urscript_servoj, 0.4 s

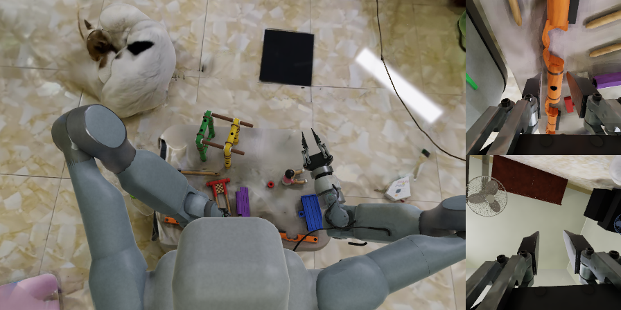R joints 33 22 -126 121 -141 -33 -65, 483 -252 185, 97 22 -4, -22 93 -30, 30. L joints -49 -75 117 -132 94 -19 15, 210 -5 32, -1 -34 -94, 99 -15 5, 29. Camera -4 -2 1285, 35 -1 -94, -1 -100 0
servoj([0.5713, 0.3856, -2.1960, 2.1170, -2.4561, -0.5784, -1.1382]) # right
rq_move(180) # right
servoj([-0.8544, -1.3071, 2.0436, -2.3072, 1.6384, -0.3250, 0.2659]) # left
rq_move(183) # left

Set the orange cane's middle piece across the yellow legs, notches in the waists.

rq_move(179) # right
servoj([-0.7942, -1.2948, 2.0298, -2.2861, 1.6617, -0.3412, 0.2951]) # left
rq_move(181) # left
